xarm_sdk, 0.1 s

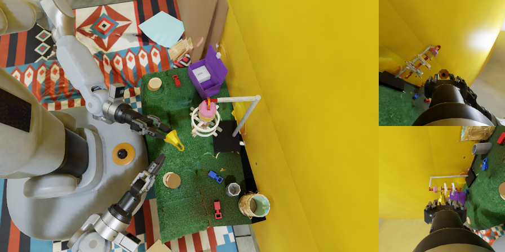R 369 -107 230, 73 68 5, 0 6 -100, 46. L 395 -39 233, 73 -64 25, -60 -41 68, 44. Camera 422 -247 848, 7 34 -94, 98 -19 0
right.set_servo_cartesian([369.1, -107.4, 229.7, -87.3, 2.5, -46.6])
right.set_gripper_position(383)
left.set_servo_cartesian([395.5, -39.3, 232.6, 69.6, -43.2, 63.0])
left.set_gripper_position(364)

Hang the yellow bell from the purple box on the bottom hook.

right.set_servo_cartesian([375.8, -100.4, 229.4, -87.5, 2.7, -46.6])
left.set_servo_cartesian([396.5, -38.3, 232.7, 69.4, -43.2, 63.2])
left.set_gripper_position(308)
